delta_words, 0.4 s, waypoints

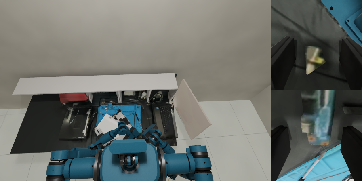R 103 1383 430, -28 91 32, -75 0 -66, 44. L 17 1384 318, 42 86 -29, -57 0 -82, 41. Camera 1400, 1 84 54, 100 -1 0

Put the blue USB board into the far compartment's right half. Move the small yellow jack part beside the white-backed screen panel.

R down 3 near 1 tipaway 0 close 1 L ccw 1
